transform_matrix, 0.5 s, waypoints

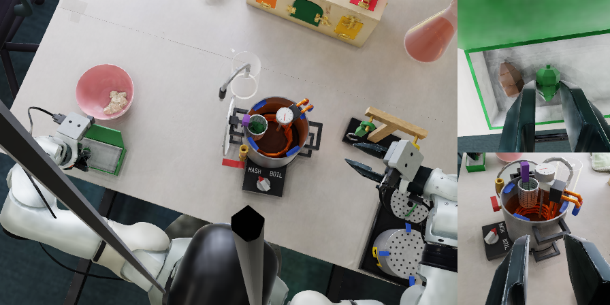R 306 -137 211, 13 90 -42, 99 -14 0, 26. L 126 404 20, 21 -1 -98, -3 -100 0, 18. Camera 87 24 936, 18 7 -98, 38 -92 0
right matrix: 0.060 0.990 0.129 0.306 0.412 -0.143 0.900 -0.137 0.909 -0.001 -0.417 0.211; gripper: 0.026
left matrix: 0.978 -0.031 0.208 0.126 -0.030 -1.000 -0.007 0.404 0.208 0.000 -0.978 0.020; gripper: 0.018

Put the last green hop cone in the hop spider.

right matrix: 0.059 0.990 0.129 0.306 0.411 -0.142 0.900 -0.137 0.910 0.000 -0.416 0.211
left matrix: 0.978 -0.062 0.197 0.129 -0.055 -0.998 -0.042 0.391 0.199 0.030 -0.980 0.061; gripper: 0.006
